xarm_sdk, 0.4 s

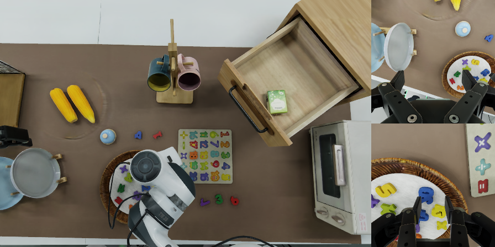R 411 94 70, -12 6 -99, -26 -97 -3, 40. L 489 418 355, -10 1 -100, 35 -94 -4, 87. Camera 481 -15 859, 15 0 -99, 1 -100 0
right.set_servo_cartesian([411.1, 94.4, 69.6, -178.2, 7.9, -14.8])
right.set_gripper_position(391)
left.set_servo_cartesian([488.7, 417.6, 354.6, -177.7, 5.2, 20.7])
left.set_gripper_position(844)

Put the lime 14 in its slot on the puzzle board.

right.set_servo_cartesian([396.8, 177.2, 62.3, -179.4, 14.7, -28.0])
right.set_gripper_position(388)
left.set_gripper_position(850)
